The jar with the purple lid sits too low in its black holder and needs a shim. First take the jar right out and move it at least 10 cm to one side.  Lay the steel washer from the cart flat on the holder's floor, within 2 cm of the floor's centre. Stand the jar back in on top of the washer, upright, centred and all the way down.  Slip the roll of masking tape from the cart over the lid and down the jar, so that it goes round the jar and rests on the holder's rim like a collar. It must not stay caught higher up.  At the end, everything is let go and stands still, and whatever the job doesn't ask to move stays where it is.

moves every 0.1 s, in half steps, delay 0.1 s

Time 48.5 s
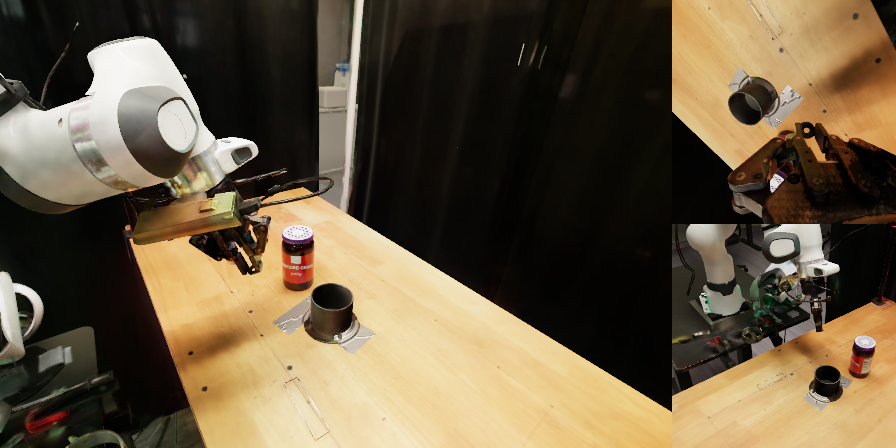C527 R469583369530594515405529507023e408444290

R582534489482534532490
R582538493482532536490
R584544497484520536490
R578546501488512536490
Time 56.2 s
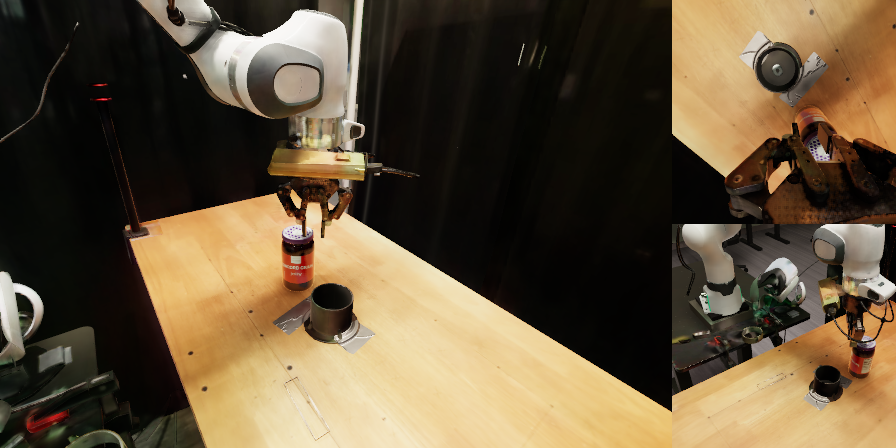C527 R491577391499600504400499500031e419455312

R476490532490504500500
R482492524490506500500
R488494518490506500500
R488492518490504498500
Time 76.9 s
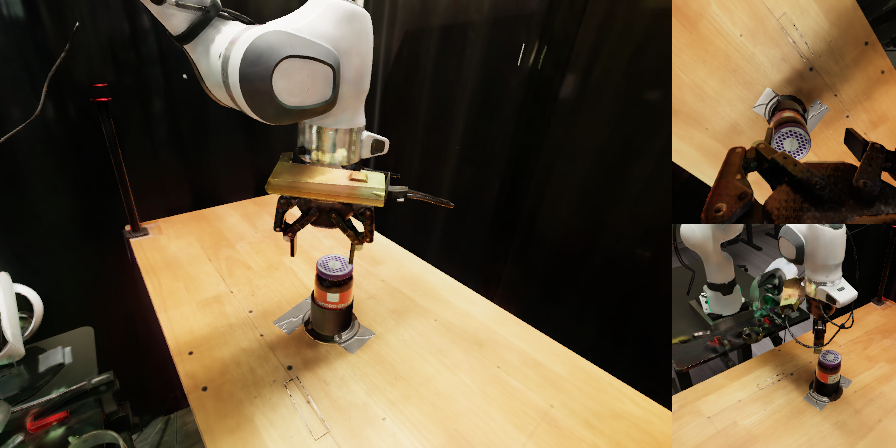C527 R496576363497600499401497511089e418449299

R444512436486526502500
R444508438488526502500
R442508436488530502500
R437510428486532502500
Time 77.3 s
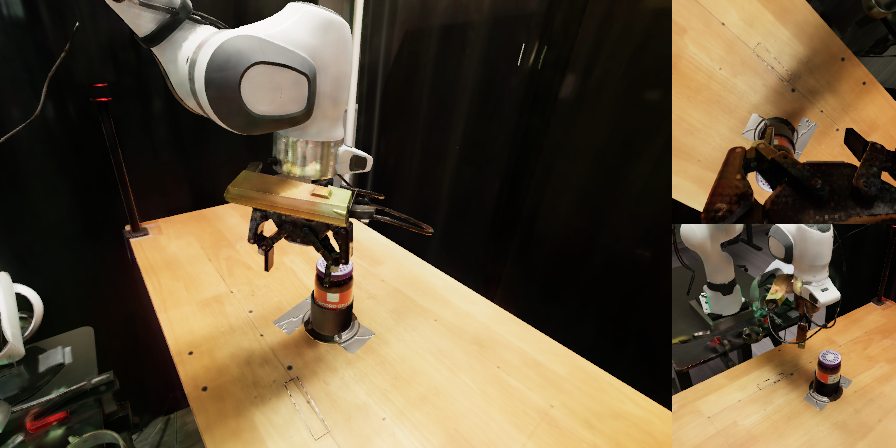C527 R487579354493600495403494523089e415446295

R448506440488526500500
R446506440488526500500
R444506438488530500500
R436510430488534502500
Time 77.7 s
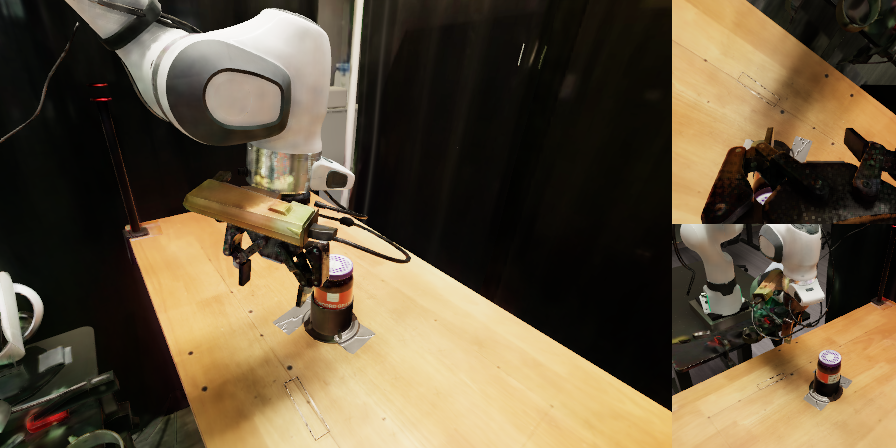C527 R479581345490599492407493536089e411445289

R450506444490526502500
R448510442488528502500
R446514440488530500500
R438520434486534502500
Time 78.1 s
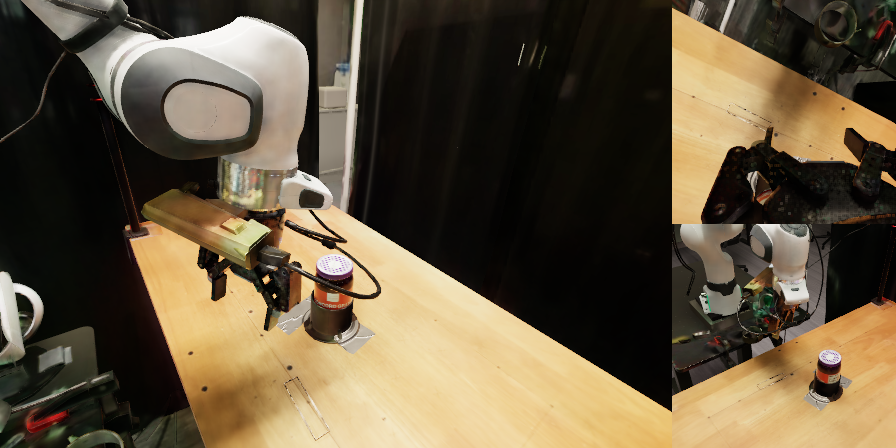C527 R470583337486598490413492548089e408443285

R452516446488526500500
R452520448490528500500
R452526446490530500500
R446534440488534500500
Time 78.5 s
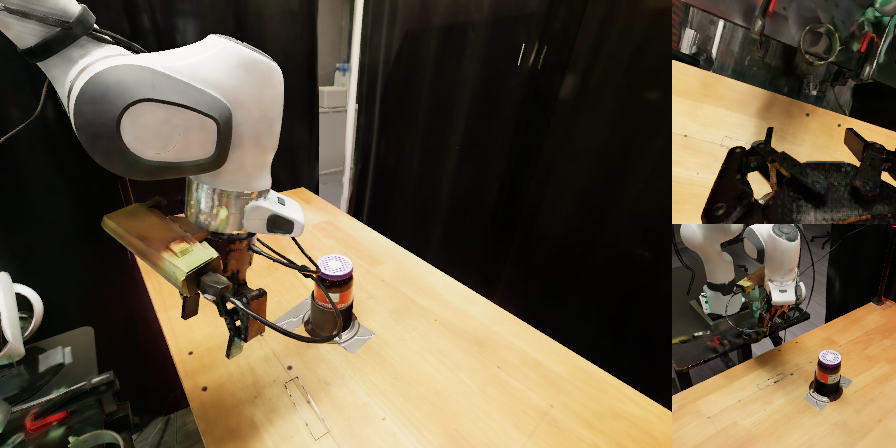C527 R461586330481597487420492559089e406442281

R462528452490528498500
R462536456490528498500
R460542458490530498500
R454550454490534498500
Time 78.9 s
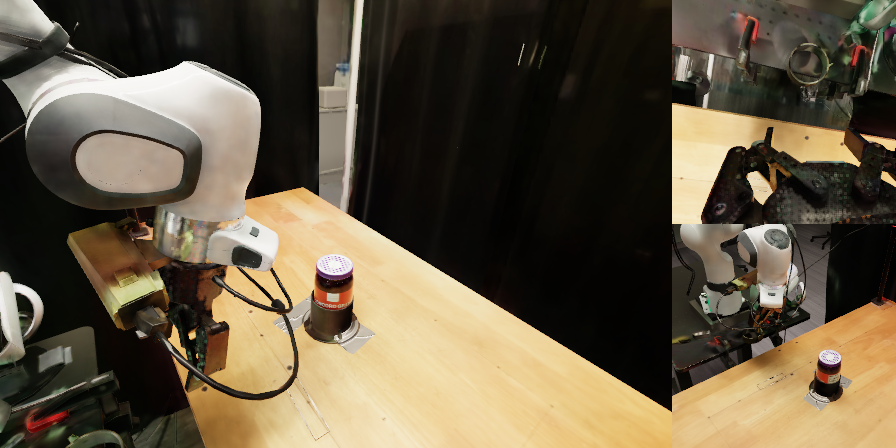C527 R452591323476596485428493569089e404442279

R464542464492528498500
R462546464492530498500
R462548468492530500500
R462552466492532500500
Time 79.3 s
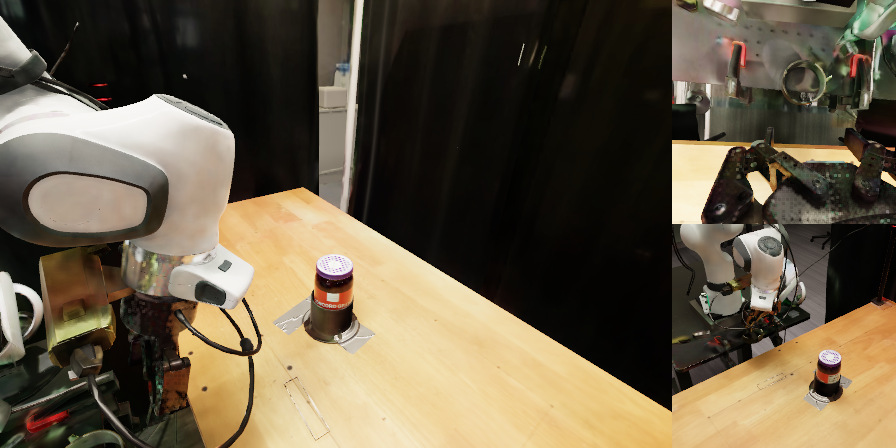C527 R444597317473595484437495577089e405442279

R468552468492528500500
R484542476492522500500
R490536480492520500500
R494532484492518498500
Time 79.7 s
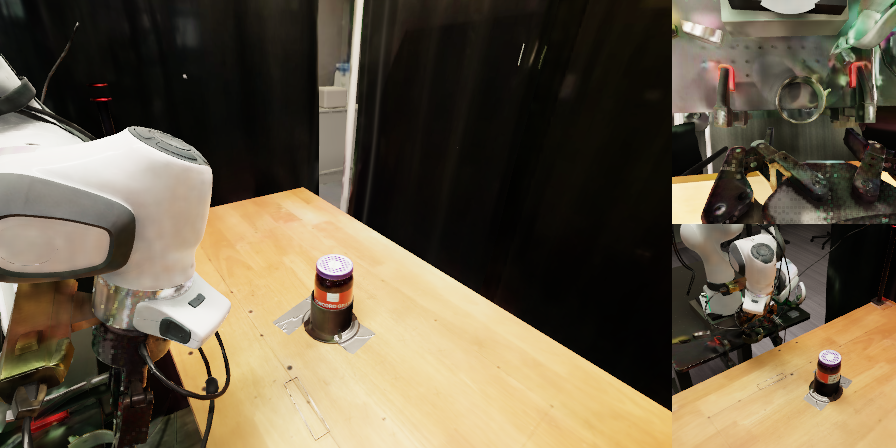C527 R438602313470594485445496584089e406442281

R494532486492516498500
R494530486492516498500
R496528488494514498500
R498526490494514498500
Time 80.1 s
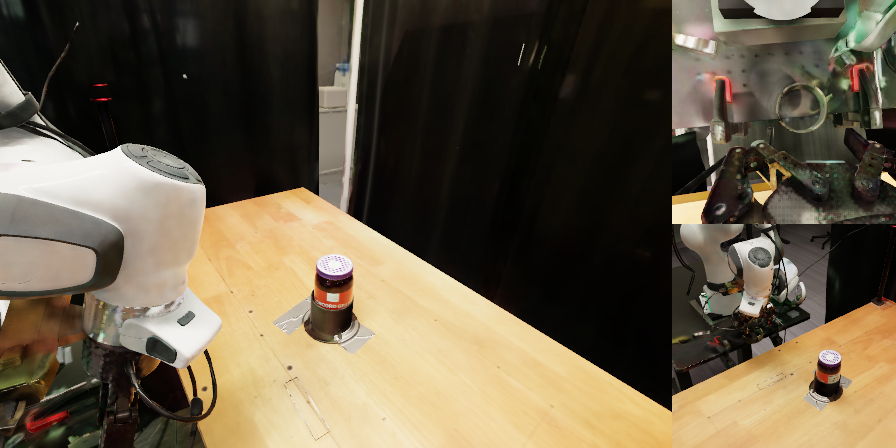C527 R435605311468594486450496587089e408443283

R498524490494512498500
R498524490494512498500
R500522492494510498500
R504518494494508496500
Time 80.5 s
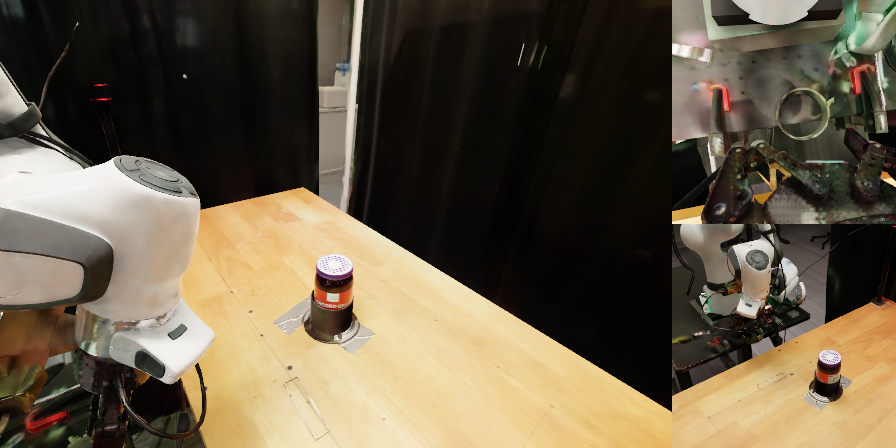C527 R433607309467593486454497589089e409443284

R508516498494506496500
R510514500494504496500
R510512500494504496500
R510512502494504496500
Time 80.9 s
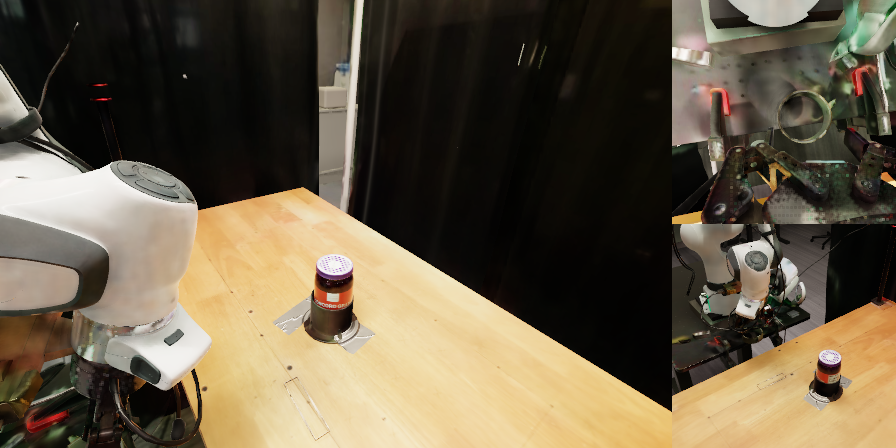C527 R433608309467593486455497589089e409443285

R510510500496504498500
R508508500
R510504500
R508502502
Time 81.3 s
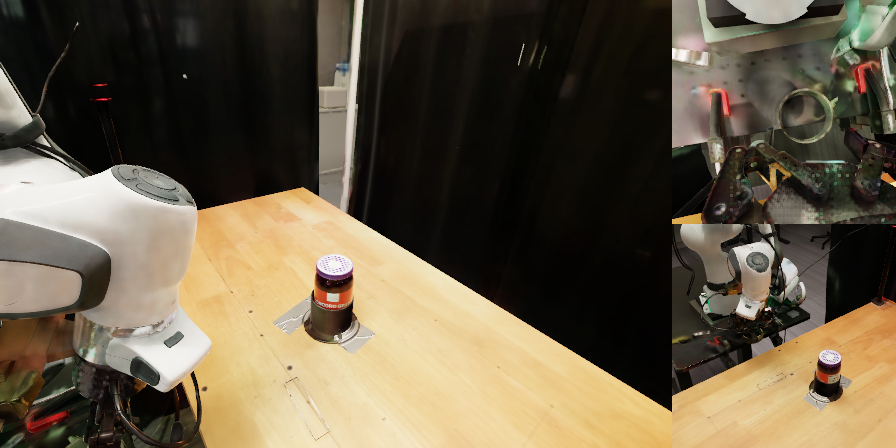C527 R433609308468594485456499590089e410444287

R504500502
hold
hold
hold
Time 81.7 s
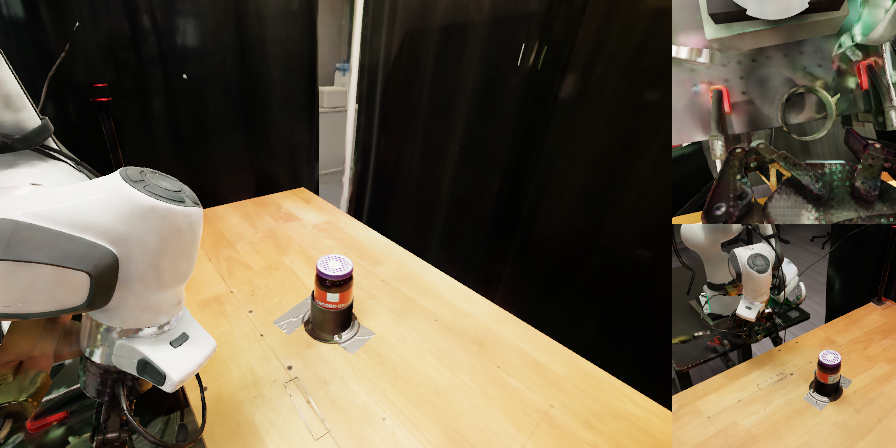C527 R434610309468593485457500590089e411444288

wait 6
R498510502
R498522502
R498534502
R500544500500496498500
R502550498498494496500
